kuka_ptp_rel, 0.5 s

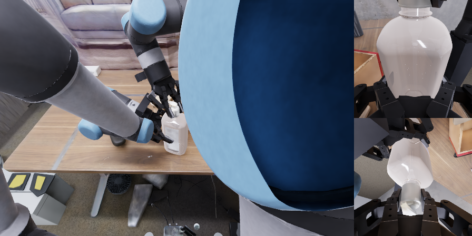R joints -155 -67 79 -66 -100 -13, 404 34 224, -47 -40 -79, 65 -76 0, 30. L joints -196 -66 129 -153 -155 91, 406 42 103, -25 -87 -43, -96 27 0, 68. Camera 5 22 601, 69 1 -72, 0 -100 -1

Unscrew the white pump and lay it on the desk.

R: PTP_REL {A1 -0.01, A2 -1.22, A3 -8.19, A4 9.51, A5 -0.03, A6 -0.11}
R: GRIP(0.0)
L: GRIP(28.9)
